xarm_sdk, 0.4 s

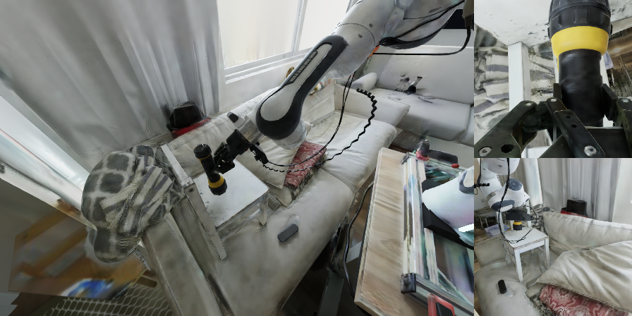R 629 279 436, 40 67 -62, -77 62 16, 43. Camera 320 486 827, 48 -54 -69, -78 -62 -6
arm.set_servo_cartesian([629.0, 279.5, 435.6, 165.5, 50.0, -139.9])
arm.set_gripper_position(417)

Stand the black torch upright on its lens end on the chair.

arm.set_servo_cartesian([631.4, 286.0, 422.1, 173.4, 58.5, -129.4])
arm.set_gripper_position(38)
